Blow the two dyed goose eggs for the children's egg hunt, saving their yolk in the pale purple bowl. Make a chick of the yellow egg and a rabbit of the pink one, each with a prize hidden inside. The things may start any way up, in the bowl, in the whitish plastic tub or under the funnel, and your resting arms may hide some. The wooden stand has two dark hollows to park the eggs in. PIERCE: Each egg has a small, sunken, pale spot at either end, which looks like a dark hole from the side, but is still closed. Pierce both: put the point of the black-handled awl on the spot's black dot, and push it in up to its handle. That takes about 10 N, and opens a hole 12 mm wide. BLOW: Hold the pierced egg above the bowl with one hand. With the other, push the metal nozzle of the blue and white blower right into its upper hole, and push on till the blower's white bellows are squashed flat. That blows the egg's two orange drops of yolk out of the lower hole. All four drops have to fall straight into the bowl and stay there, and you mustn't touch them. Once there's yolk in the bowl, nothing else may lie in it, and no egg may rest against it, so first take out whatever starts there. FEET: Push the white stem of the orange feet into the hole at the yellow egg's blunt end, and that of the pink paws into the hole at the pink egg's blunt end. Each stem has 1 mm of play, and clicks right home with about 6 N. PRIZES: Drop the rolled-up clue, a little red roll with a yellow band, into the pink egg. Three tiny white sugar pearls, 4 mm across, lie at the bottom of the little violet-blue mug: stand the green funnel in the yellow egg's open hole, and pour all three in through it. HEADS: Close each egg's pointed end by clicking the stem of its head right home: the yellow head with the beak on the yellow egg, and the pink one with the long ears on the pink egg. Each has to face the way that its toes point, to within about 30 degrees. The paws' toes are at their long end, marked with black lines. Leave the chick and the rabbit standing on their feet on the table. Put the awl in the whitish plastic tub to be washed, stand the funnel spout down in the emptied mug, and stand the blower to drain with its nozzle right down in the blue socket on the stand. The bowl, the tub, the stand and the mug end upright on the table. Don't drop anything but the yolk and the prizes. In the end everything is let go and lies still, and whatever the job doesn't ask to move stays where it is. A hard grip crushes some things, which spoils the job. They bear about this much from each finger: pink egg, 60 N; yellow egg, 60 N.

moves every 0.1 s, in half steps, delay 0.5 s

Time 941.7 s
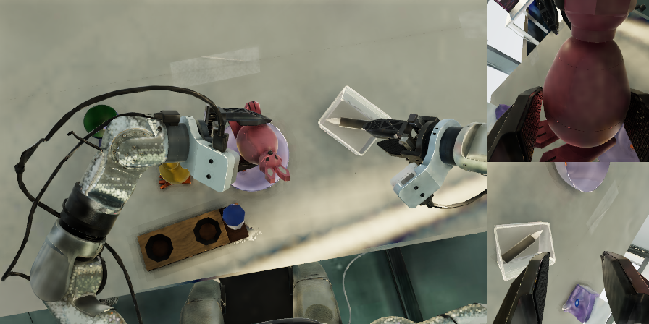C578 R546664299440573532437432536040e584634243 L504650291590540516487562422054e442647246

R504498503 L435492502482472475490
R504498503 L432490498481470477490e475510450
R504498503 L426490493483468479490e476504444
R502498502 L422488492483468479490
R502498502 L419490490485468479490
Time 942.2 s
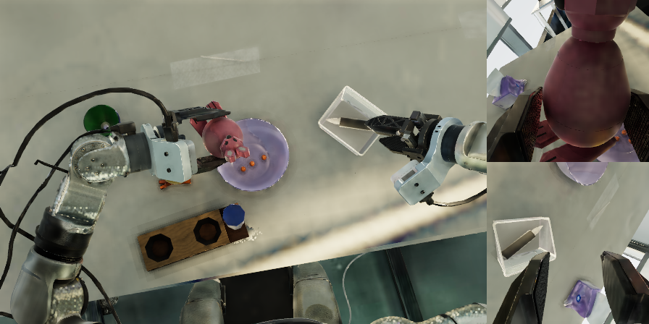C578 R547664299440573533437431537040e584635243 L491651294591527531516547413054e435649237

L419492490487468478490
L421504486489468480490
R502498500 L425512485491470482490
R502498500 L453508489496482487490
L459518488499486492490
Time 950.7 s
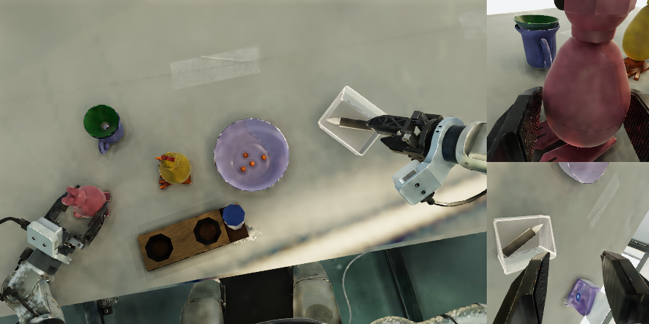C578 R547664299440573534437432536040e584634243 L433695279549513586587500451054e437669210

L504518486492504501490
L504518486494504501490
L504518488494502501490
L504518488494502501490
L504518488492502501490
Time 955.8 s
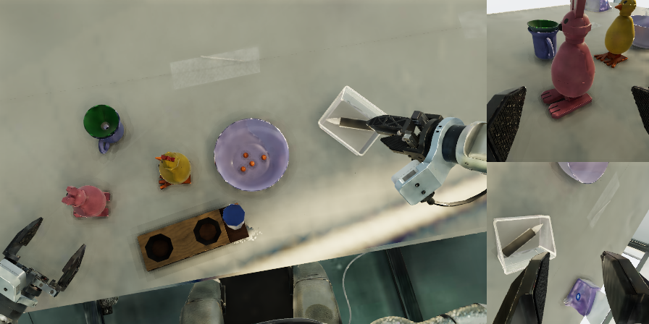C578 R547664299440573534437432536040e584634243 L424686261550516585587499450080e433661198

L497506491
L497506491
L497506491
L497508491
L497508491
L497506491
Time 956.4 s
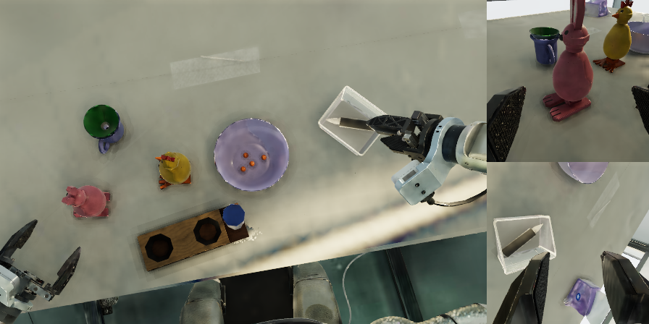C578 R547664299440573534437432536040e584634243 L424685262550515585586499450080e433660198

L496508489
L498508490
L497508491
L497508491
L497508491
L497508491
L497508491
L497508491
L498508490
L497506491
L497506493
L497504493
L497504493
L499504494
L499504494
L499504494
L499504494
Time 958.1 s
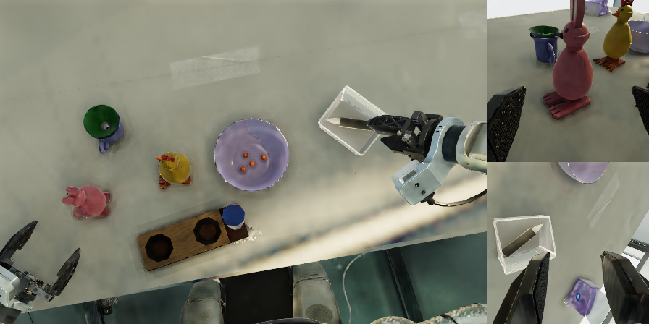C578 R547664299440573534437432536040e584634243 L424685261550515585587499450080e433660197

L499504496
L499504496
L499504496
L499504494
L499504494
L499504494
L499504496
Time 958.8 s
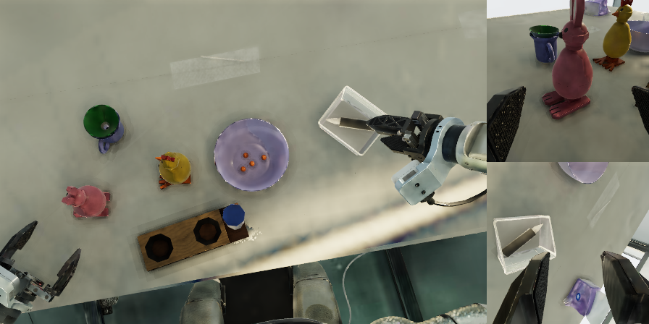C578 R547664299440573534437432536040e584634243 L424685261550515585586499450080e433660197

L499504496
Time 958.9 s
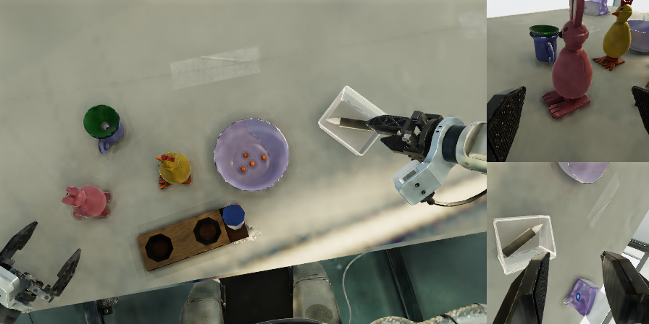C578 R547664299440573534437432536040e584634243 L424685261550516585587499450080e433660197

done
